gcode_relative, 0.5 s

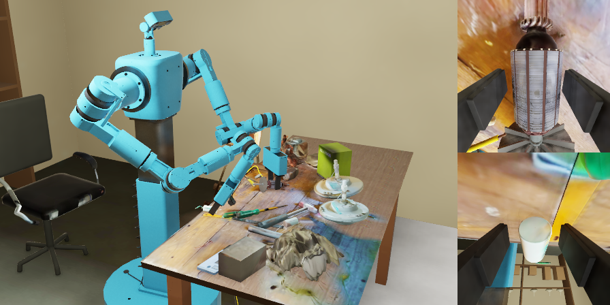R 324 -132 21, -51 -5 -86, 9 -100 0, 49. L 487 167 26, 0 0 -100, 69 -73 0, 54. Camera 947 -1678 864, -32 88 -34, 94 34 0

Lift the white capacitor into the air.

T1 G91 G1 X-1.5 Y-0.5 Z-1.6 A0.0 B0.1 C0.3 S21.0
